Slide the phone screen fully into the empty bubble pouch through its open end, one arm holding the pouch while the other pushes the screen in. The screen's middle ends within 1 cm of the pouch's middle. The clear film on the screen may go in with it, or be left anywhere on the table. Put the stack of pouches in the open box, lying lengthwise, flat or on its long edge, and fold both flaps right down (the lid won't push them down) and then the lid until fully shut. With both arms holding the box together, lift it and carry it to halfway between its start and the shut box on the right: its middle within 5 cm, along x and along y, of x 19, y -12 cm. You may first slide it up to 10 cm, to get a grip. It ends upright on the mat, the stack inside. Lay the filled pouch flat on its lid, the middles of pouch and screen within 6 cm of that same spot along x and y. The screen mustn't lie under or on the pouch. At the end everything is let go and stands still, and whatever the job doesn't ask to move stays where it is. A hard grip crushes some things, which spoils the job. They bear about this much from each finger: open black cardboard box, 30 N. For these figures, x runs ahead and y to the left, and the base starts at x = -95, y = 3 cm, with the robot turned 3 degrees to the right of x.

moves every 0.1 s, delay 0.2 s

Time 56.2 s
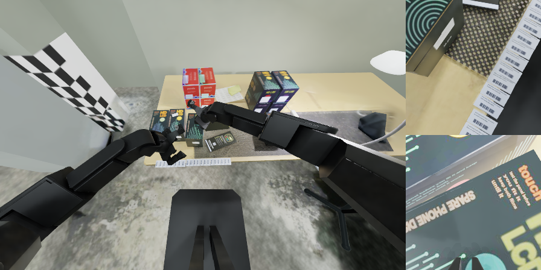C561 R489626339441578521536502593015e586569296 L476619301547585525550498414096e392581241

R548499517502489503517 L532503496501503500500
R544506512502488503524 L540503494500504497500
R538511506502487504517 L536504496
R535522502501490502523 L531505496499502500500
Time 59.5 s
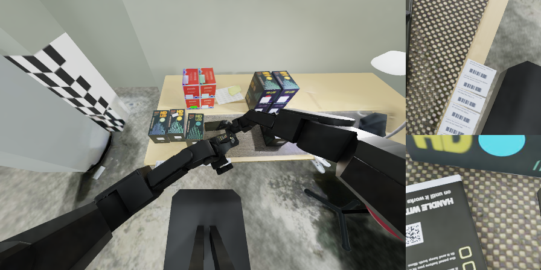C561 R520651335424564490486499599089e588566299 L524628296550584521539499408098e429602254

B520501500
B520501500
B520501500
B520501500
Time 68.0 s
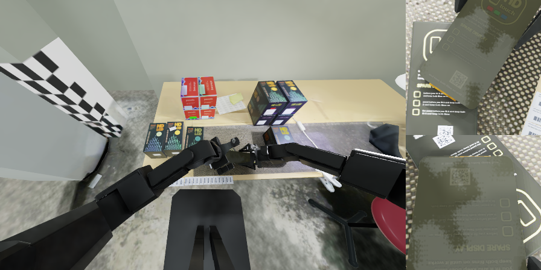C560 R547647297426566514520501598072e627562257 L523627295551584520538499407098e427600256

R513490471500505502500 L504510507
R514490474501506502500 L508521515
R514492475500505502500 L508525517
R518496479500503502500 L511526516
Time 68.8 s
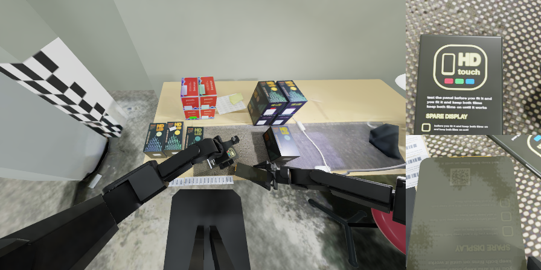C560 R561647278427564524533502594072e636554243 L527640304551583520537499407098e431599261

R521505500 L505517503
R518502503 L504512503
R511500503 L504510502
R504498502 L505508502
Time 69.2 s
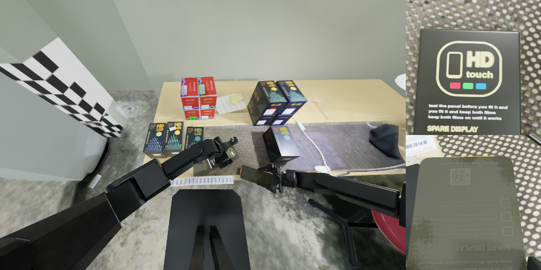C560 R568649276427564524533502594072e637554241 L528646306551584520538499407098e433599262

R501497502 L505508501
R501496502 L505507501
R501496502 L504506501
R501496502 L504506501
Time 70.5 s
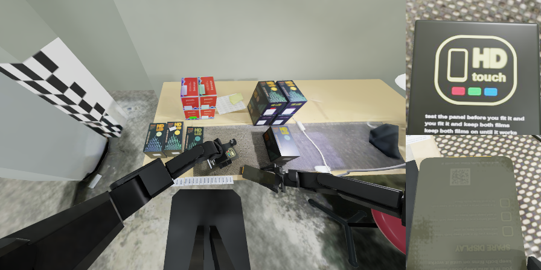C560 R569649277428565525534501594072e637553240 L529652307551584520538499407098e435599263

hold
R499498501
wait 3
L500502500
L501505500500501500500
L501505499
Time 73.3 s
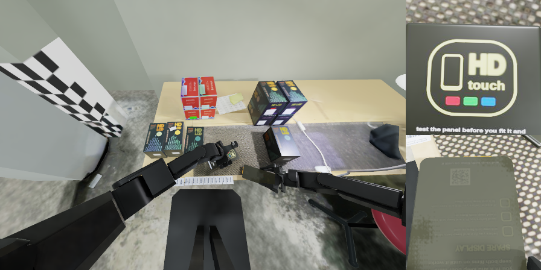C560 R569649277428564525533501594072e637553240 L531655305552583519534500406081e436599263

L495502504501498501485
L495502503500499501485
L495502502
L495502502
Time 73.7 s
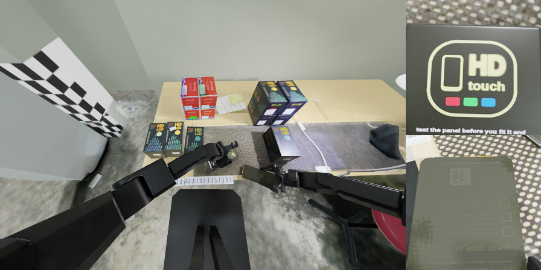C560 R569649277428564525533501594072e637553240 L531654306552583520535501406081e437599263

L495502502
L497501501
L498501501
L498501501
L497501501
L497501501
L502498499500502500490
L507495496500504500490
L510495489500510501490
L514495481500516500490
L509495476500517499490
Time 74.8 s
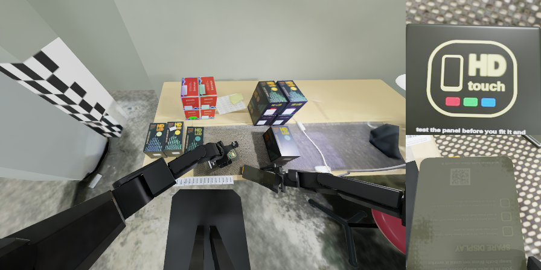C560 R569649277428564525533501594072e637553240 L532654305552584517529502404080e437599265

L502496474499517499490
R500504500 L498496475500517499490
R500508499 L494496481501514500490
R501510499 L495495485501511500490
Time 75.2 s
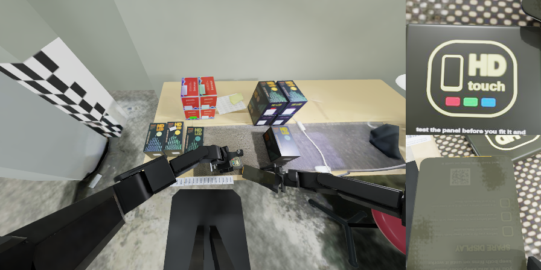C560 R569649277427564525533501594072e637553241 L534654294555584502503500400080e436597268

R502510499 L497496485501509500490
R502508499 L498496487500508499490
R503507499 L498496489500507499490
R502505499 L497496492501506500490
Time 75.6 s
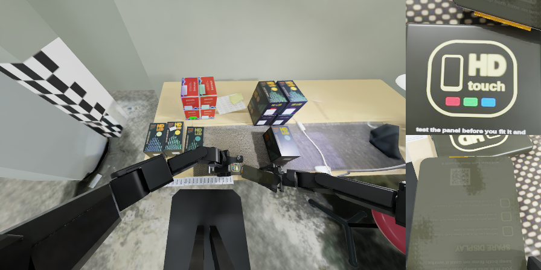C560 R569652278427564525534501594072e636555241 L533654289555583495492500400080e435596270

R501505499 L497496491501506500490
R501505499 L497496492501505500490
R501507498 L498498495501504499490
R501508498 L498501497
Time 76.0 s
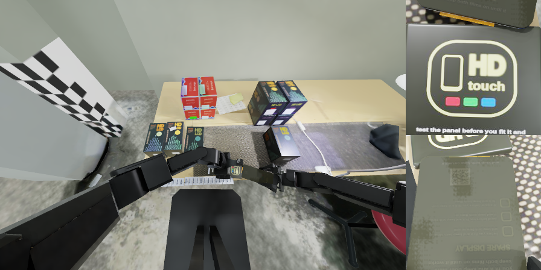C560 R569652278427564526534501594072e636556241 L533654286554584493486500401080e435595271

R502507498 L497501499
R501505497 L498499499
R501504497 L497499499
R501503497 L497499499
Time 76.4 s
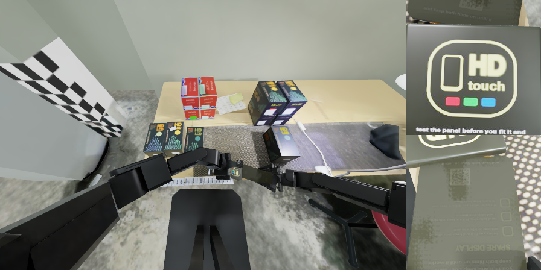C560 R569654278427564526534500594072e635556241 L533654286556583492484502401080e434595271

R501503497 L497499499
R501503497 L498499499
R500502498 L497499499
R501501498 L498499499
R500501499 L498499499
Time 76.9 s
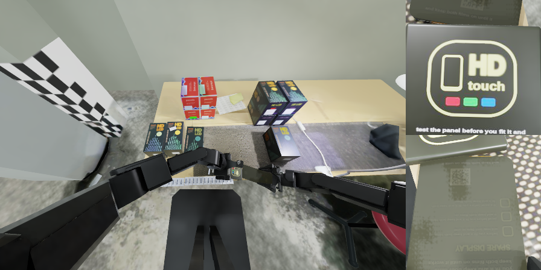C560 R569654278427564526534501594072e635557241 L533654286555583492483502401080e434595271

hold
hold
hold
hold
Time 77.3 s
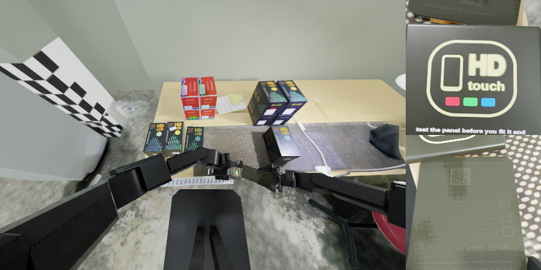C560 R569654278427564526534501594072e635557241 L532655285555583492483502401080e434595271

R500497499499501498500
R500495499498501495500
R501492499498500495500
R501489500498499495500
R501487501498500495500
R500488501500500496500
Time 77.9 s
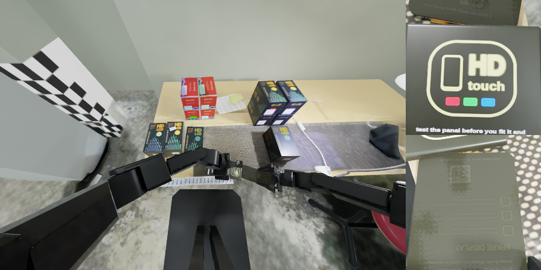C560 R569654276433571523534502594071e636555241 L532655285555583492483502401080e434595271

R498488502501499497500
R494491502
R493494504
R494495506
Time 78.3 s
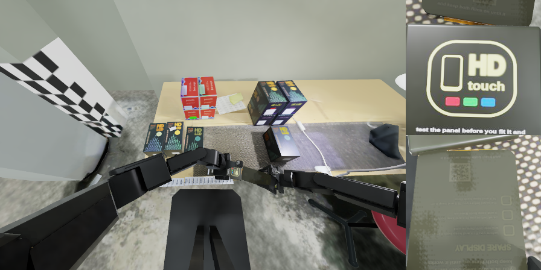C560 R568653275436574521533501594071e636554241 L532655285555583492483502401080e434595271

R493495506
R492495506
R492495506
R492495506
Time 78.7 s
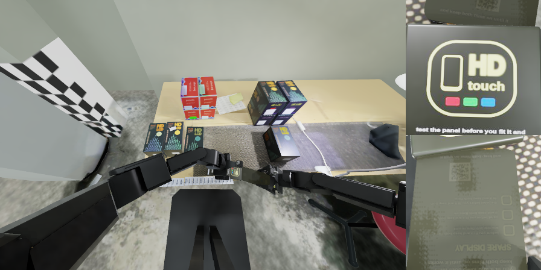C560 R567654275437574521533501594071e636555241 L532655285555583492483502401080e434595271

R492494506
R492493506500500502500
R493493506
R496492507499501502500
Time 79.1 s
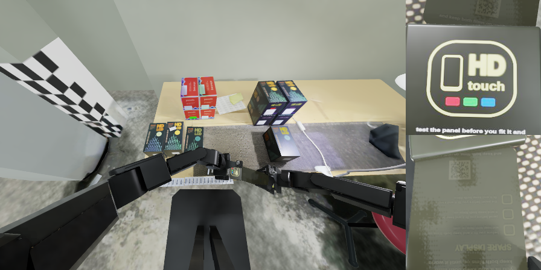C560 R566654276437575521533501594071e636556241 L532655285555583492483502401080e434595271

R495492507
R496493507
R496493507500500502500
R496493507499501502500
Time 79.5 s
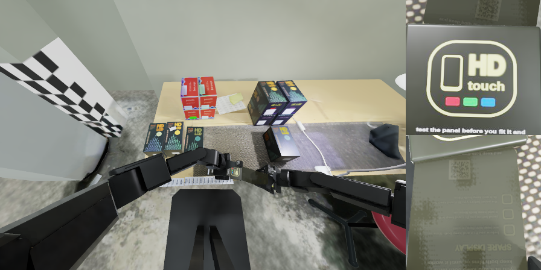C560 R566654276437575520534504594071e636556242 L532655285555583492483502401080e434594271

R496493507
R496494506499500502500
R496494506
R496494505499501502500
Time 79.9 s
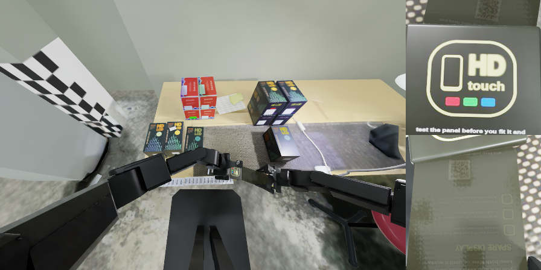C560 R566654276437575518534506594071e636556242 L532654286555583492483502401080e434594271

R495494504
R496495504498500502500
R495495502501500501500
R493496500505499500500
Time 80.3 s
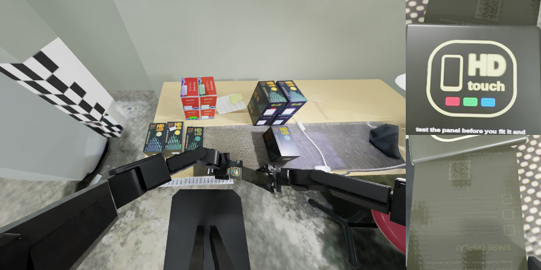C560 R566653276437575517535508593071e635556242 L532654286556583492483502401080e434594271

R491496495505498501500 L501499498
R491497490503499502500 L502499497
R491497489 L502500497
R491497488500498502500 L501500498
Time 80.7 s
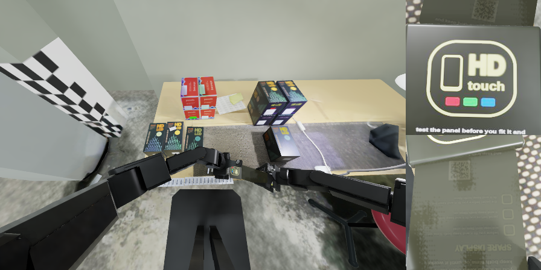C560 R565653277437575522535501594071e635556242 L532654286555583493483502401080e433594271

R492499492499495501500
R492500494498494502500
R492500499499494502500
R492499502499494502500 L500499502
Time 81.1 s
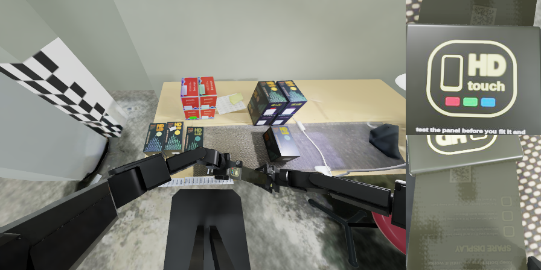C560 R563653277436574520530500595071e635556242 L532655285555583491482502402080e434594271

R491499504500495502500
R490499505500495502500
R491499504500495502500
R490499504500495503500
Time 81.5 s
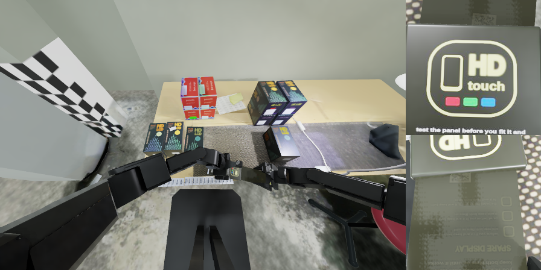C560 R562653278434573517525501597071e634557244 L532655286555583492482502402080e434594271

R489499504500496504500
R488498505500496504500
R487498503500497503500
R486498503500498504500
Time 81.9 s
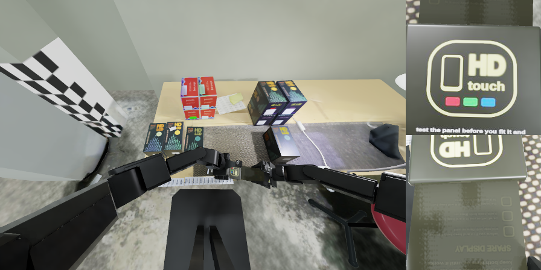C560 R561654280431571513520501598071e633559246 L532655286555583492483502402080e433594271

R486498500500499504500
R486498501500499504500
R487497499500499503500
R491498499
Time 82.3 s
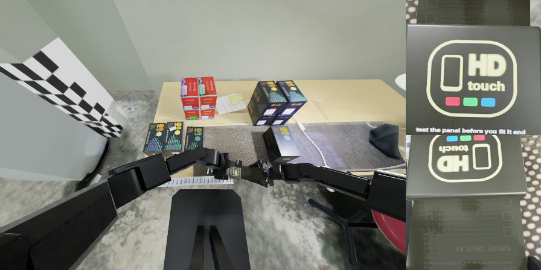C560 R557654281428568514519501598071e632561247 L532655286555583492483502402080e433594271

R491498498499499502500
R490498498
R491498499
R491498499
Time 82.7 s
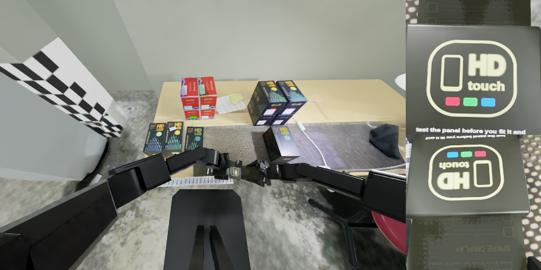C560 R555654281427567514519500598071e631562248 L532655286555583492483502402080e433594271

R490498499
R490498498
R490498498
R491498498
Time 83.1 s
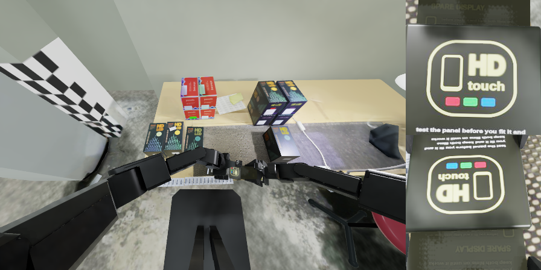C560 R552654282427567514519500598072e630563248 L532655286555583492483502402080e433594271

R492498498
R494498498
R496498498
R498498498
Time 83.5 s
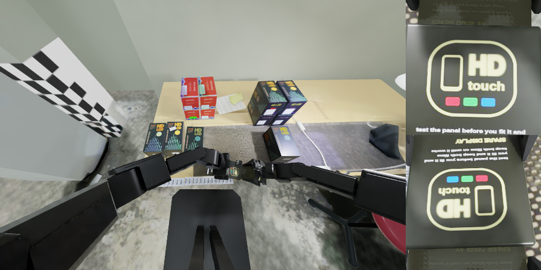C560 R550654282427567514519500598072e629564249 L532655286555583492483502401080e433594271

R499498498
R499498498
R500498498
R499498498
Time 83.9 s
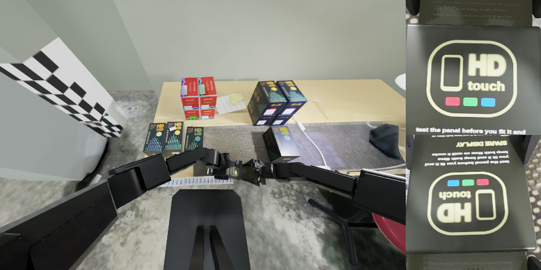C560 R549654282427567513519501598072e629564249 L532655286555583492483502402080e433594271

R500498498
R500499498
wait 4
R500499499500500501519
R500499499500500501519
R504502500500500498512
R505504501
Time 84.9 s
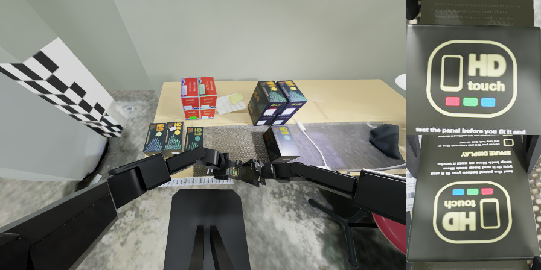C560 R548653282425565513518502598088e629564249 L532655286555583492483502402080e433594271

R505503501
R504502501
R504502501
R518500497500502497500
R531498494500503495500
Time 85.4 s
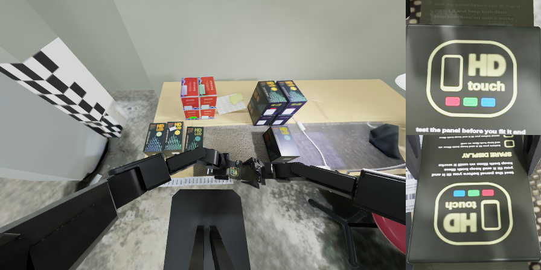C560 R548653282425565513518502598089e630563249 L532655286555583492483502401080e433594271

R527497494499502495500
R525497490498502496500 L500496500
R519495490499503498500 L500493500
R520496489499502497500 L500492500
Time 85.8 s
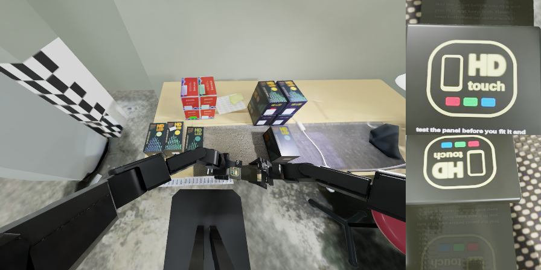C560 R559653281431570515521500598089e633559247 L532655286555583492483502401080e433594271

R521496490499502497500 L500493501
R515495493499502498500 L501492501
R513496492498502498500 L501490502
R512497493 L501490502
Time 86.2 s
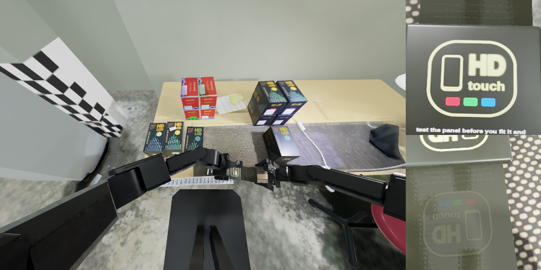C560 R566652279434573517525500597089e635555244 L532654285554584491483501401080e433594271

R509497494499501499500 L502490503
R508498493 L502491504
R505497494 L501492504
R505498494499500498471 L501490504
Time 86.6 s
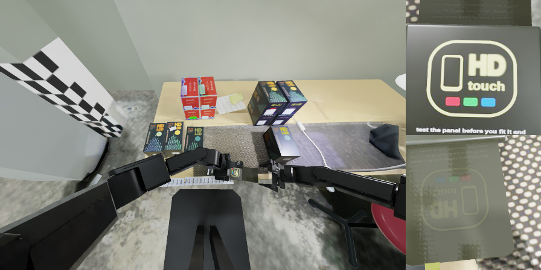C560 R570652278436575517526500597089e636553243 L532653284554584491483501402080e433594271

R506499495499500497471 L501488504
R507499494499500498484 L501486504
R505499495 L500489504
R503499495499500499481 L500491505
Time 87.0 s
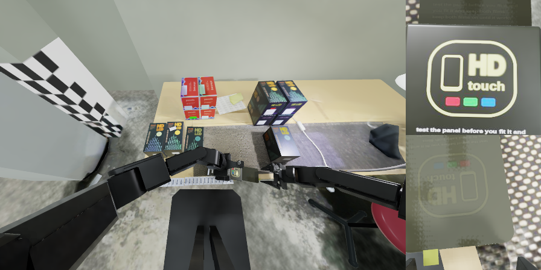C560 R572652278438577517526499597059e637552243 L532651284554584491483500402080e433594271

R502499495499500499480 L498494505
R501499495499500500490 L498494505
R501499495 L498494505
R501499495 L498494505
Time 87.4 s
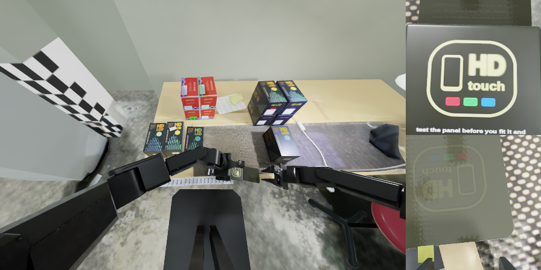C560 R573652278439577517526499596038e637551243 L533651284554584491482501402080e433594271

R501499496 L499495505
R499498498 L500496504
R499498499 L500497503
R499498500 L500497503
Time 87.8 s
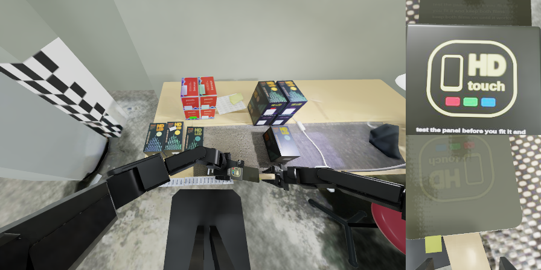C560 R573652277439577517526500597039e637551242 L532650284555583491483501402080e433594271

L500497503
L500497503
L500498502
hold
hold
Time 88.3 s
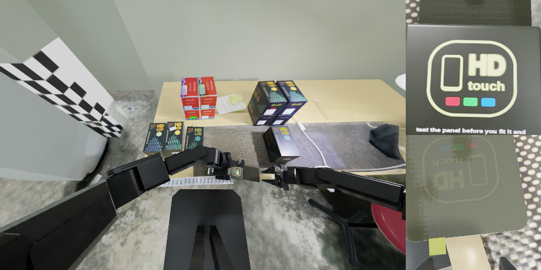C560 R573652277439577517526500596039e637551242 L532650285555583492483501402080e433594271

hold
R493499502
R485499503
R476498504501498502500
R469498506501497504500
R466497509502496505500
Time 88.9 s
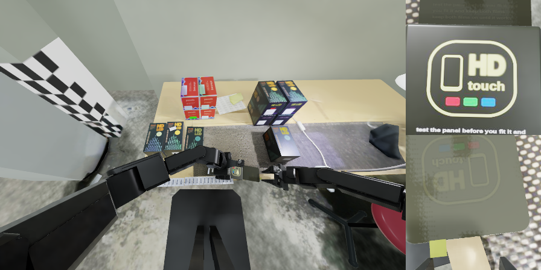C560 R571652277440578516526500596039e637552243 L532650285555583492483501402080e432594271

R463495511503496507500 L502498500
R460494514503495508500 L503498499
R461493517504495507500 L502498499
R473494515504497505500 L502499499
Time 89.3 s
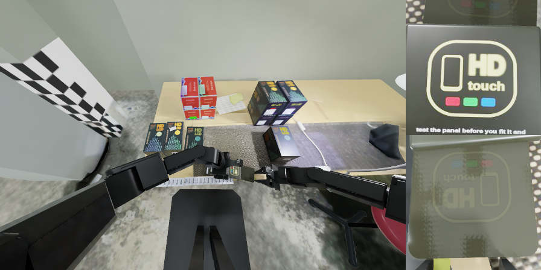C560 R561653277435575513523502597039e634557244 L531650286554584492483501401080e432594271

R478495512503498504500 L502499499
R478495512502498503500 L502499499
R477495513503497504500 L502499499
R479494513503498503500 L502499499
